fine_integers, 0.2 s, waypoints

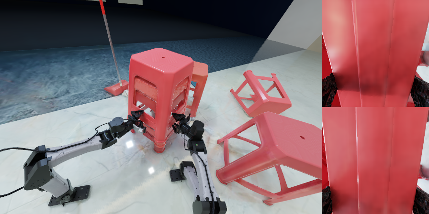R 273 -298 321, 86 50 -11, -10 -5 -99, 90. L 316 -93 325, 66 -74 -8, -5 6 -100, 90. Camera -135 -100 879, 68 -17 -72, -17 -98 8
27299,-29816,32141,-15092,8734,-7800,8990,31604,-9251,32500,-7151,18776,-17348,8978

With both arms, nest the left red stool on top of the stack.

26878,-29462,30743,-15238,8814,-7462,9398,32639,-8309,32073,-8047,18303,-17319,9399
